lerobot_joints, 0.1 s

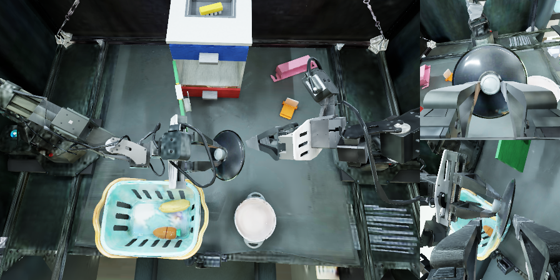R joints 29 -21 20 -45 57 116, -78 -79 318, 24 76 -60, 41 -64 -65, 35. L joints -21 -7 30 88 24 -89, -84 -3 241, 9 -92 -38, -99 -3 -16, 24. Camera -244 3 777, 34 2 -94, 3 -100 -1
{"right_j1.pos": 29.1, "right_j2.pos": -20.8, "right_j3.pos": 20.0, "right_j4.pos": -44.6, "right_j5.pos": 56.8, "right_j6.pos": 115.8, "right_grip.pos": 55, "left_j1.pos": -21.3, "left_j2.pos": -7.4, "left_j3.pos": 30.4, "left_j4.pos": 88.0, "left_j5.pos": 24.0, "left_j6.pos": -88.9, "left_grip.pos": 38}

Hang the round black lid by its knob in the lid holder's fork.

{"right_j1.pos": 24.2, "right_j2.pos": -18.5, "right_j3.pos": 15.3, "right_j4.pos": -43.8, "right_j5.pos": 54.3, "right_j6.pos": 112.4, "right_grip.pos": 47, "left_j1.pos": -20.8, "left_j2.pos": -12.4, "left_j3.pos": 37.5, "left_j4.pos": 104.9, "left_j5.pos": 28.4, "left_j6.pos": -104.2, "left_grip.pos": 0}
